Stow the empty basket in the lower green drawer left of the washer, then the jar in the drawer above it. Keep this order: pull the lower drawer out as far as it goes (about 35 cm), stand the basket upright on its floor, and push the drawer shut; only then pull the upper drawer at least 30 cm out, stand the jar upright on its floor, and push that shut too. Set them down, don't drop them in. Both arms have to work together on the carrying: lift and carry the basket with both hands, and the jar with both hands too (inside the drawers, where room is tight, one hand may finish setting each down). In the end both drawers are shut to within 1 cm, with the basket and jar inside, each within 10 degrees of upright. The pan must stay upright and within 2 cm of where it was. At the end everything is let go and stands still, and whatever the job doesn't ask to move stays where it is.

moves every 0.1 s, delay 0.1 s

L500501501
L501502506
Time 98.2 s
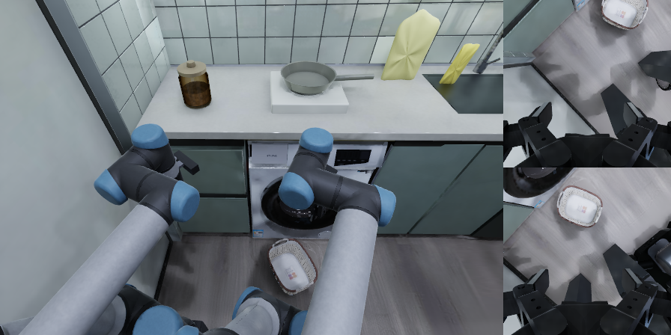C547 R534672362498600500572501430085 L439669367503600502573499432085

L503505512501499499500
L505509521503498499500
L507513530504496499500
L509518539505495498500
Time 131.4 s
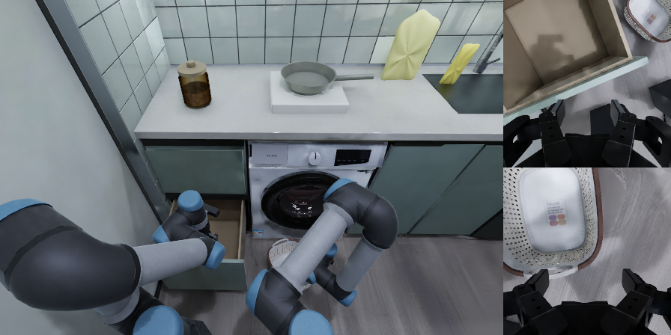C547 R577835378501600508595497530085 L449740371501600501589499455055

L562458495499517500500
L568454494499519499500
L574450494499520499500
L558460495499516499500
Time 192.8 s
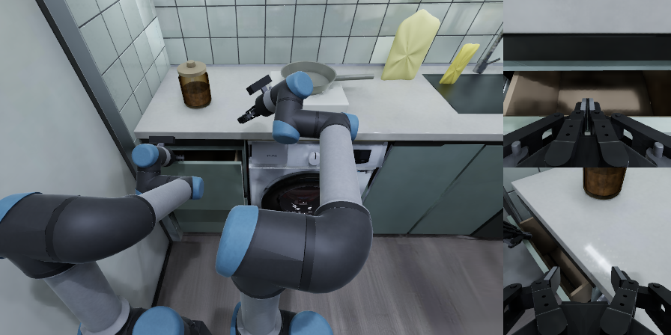C547 R490639446445568548565499576060 L413693445503573568600500496001

R485491520502500503500 L498507473492500500499
R487492518502500503500 L497507476493500500499
R487492518502500503500 L497507475493499500499
R487492518503500503500 L497507474493499500499
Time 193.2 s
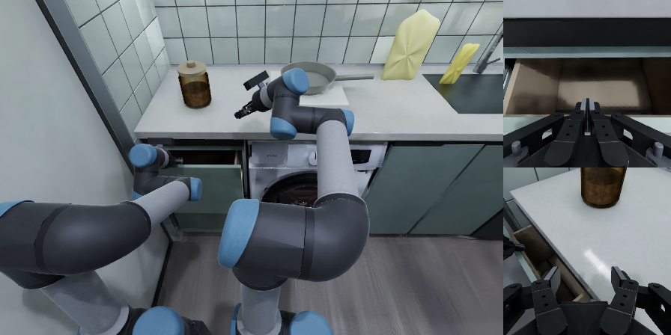C547 R487637451443566549565499576060 L412693440503577564600500496001

R486492519503500503500 L497506473493499500499
R486492519503500503500 L497506471493499500499
R485492520502499503500 L497506471492500500499
R485492520502499503500 L497506470492500500499
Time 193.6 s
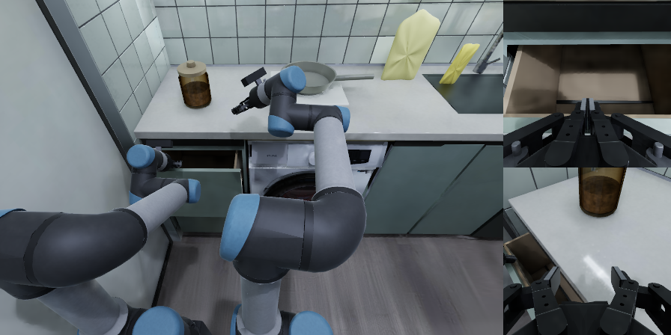C547 R484635455442563551565499576060 L412693434502580560600500496001

R485491520502499504500 L497506470492500500499
R487492518502500503500 L497505473493500500499
R487492518502500503500 L497505473493500500499
R487492518502500503500 L497505473494500501499
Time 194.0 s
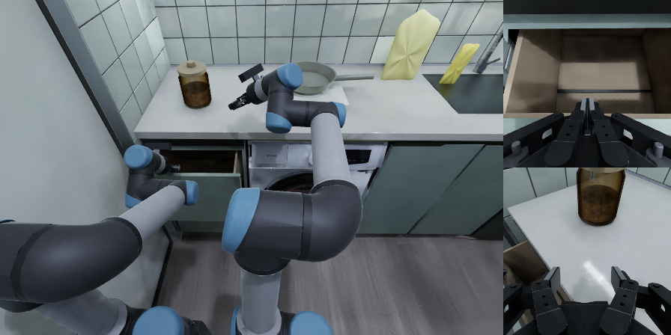C547 R481633460440561552565499576060 L411694428503583556600500496001

R486492519502500503500 L497504472494499501499
R485492520503500503500 L497504471493499501499
R485492520503500503500 L497504471493499500499
R485492520503500503500 L497504471493500500499
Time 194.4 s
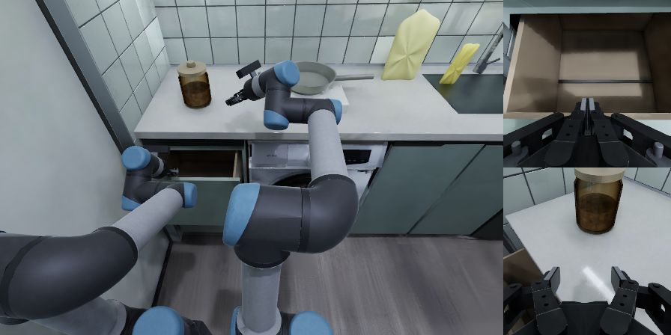C547 R478631464439559553565500576060 L411694422502586552600500496001

R485492520502500503500 L498504472493500500499
R487492518502499503500 L498504474494500500499
R487492518502499503500 L497503473494500500499
R486492518502499503500 L497503473494500500499
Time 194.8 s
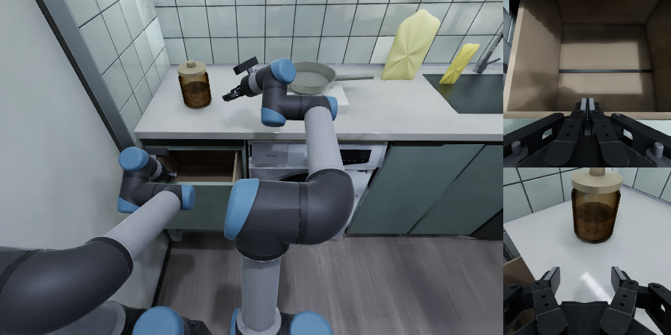C547 R475629469438556554565499576060 L410695417502588547600500496001

R486492519502500503500 L497503472493500500499
R485492519502500503500 L497503472493500500499
R485492520502500504500 L497503472493499500499
R485492520503500504500 L497503471493499500499
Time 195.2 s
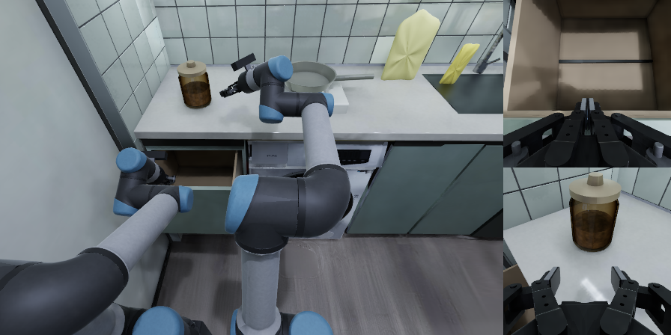C547 R473627474436554555565500576060 L410695411502590543600500496001

R485492520503500504500 L497503471494499500499
R487493518502500503500 L497503473494500500499
R487493518502500503500 L497503474494500500499
R487493518502499503500 L497503474494500500499
